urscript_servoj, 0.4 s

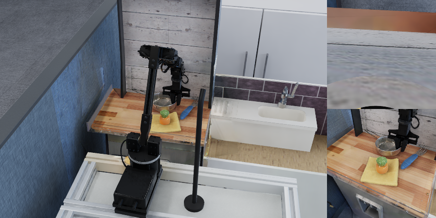R joints -1 31 3 1 53 -7, 380 -8 27, 0 0 -100, 8 -100 0, 8. Camera -850 -272 895, 79 20 -58, 25 -97 0
servoj([-0.0249, 0.5375, 0.0539, 0.0223, 0.9316, -0.1211])
rq_move(216)

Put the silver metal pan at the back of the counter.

servoj([-0.0262, 0.5375, 0.0539, 0.0239, 0.9313, -0.1228])
rq_move(110)
